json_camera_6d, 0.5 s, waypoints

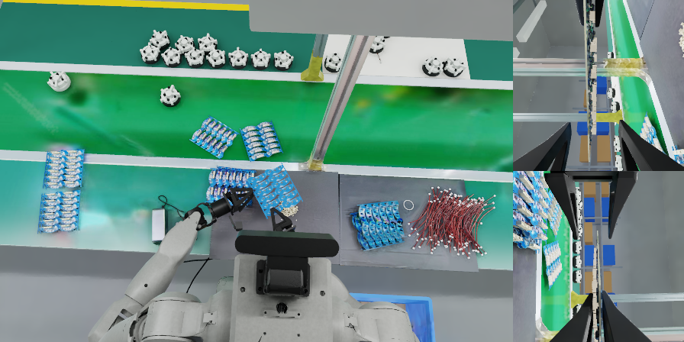R 60 139 1292, -47 -83 30, 0 -34 -94, 8. L -22 79 1318, 89 -42 16, -1 35 94, 45. Camera 1424, 0 -35 -94
{"right": {"position": [0.060, 0.139, 1.292], "rotation": [-0.884, 0.439, -0.163, 0.003, -0.341, -0.940], "gripper": 0.008}, "left": {"position": [-0.022, 0.079, 1.318], "rotation": [0.452, 0.835, -0.314, -0.005, 0.354, 0.935], "gripper": 0.045}}

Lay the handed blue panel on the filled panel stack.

{"right": {"position": [0.060, 0.139, 1.292], "rotation": [-0.884, 0.439, -0.163, 0.004, -0.341, -0.940], "gripper": 0.000}, "left": {"position": [-0.009, 0.068, 1.320], "rotation": [0.457, 0.835, -0.306, -0.015, 0.351, 0.936], "gripper": 0.045}}
